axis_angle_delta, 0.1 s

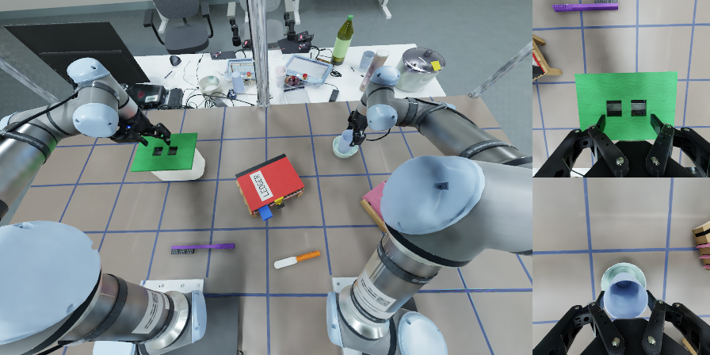R 692 -397 103, -1 0 -100, -100 0 1, 79. L 616 417 222, 0 0 -100, 0 100 0, 88. Camera 181 -34 810, 42 3 -91, -2 -100 -5

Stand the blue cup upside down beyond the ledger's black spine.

right position: 0.1 0.2 6.4; rotation: 0.70 0.33 0.64 3.2; gripper: 3.9
left position: 0.0 0.0 0.0; gripper: 8.8
